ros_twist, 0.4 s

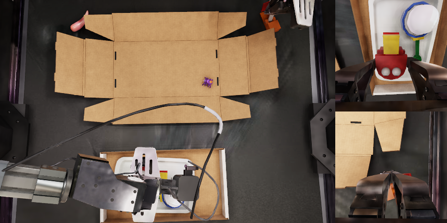R 316 -251 94, 5 42 -91, 100 2 6, 0. L -95 55 70, 0 0 -100, -100 3 0, 50. Camera -10 5 717, 12 0 -99, 0 -100 0

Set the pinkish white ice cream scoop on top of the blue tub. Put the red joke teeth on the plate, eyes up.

right_twist: {linear: {x: 0.000, y: 0.000, z: 0.000}, angular: {x: 0.00, y: 0.00, z: 0.00}}
right_gripper: {position: 0.000}
left_twist: {linear: {x: -0.002, y: -0.001, z: -0.049}, angular: {x: 0.00, y: 0.00, z: 0.00}}
left_gripper: {position: 0.007}
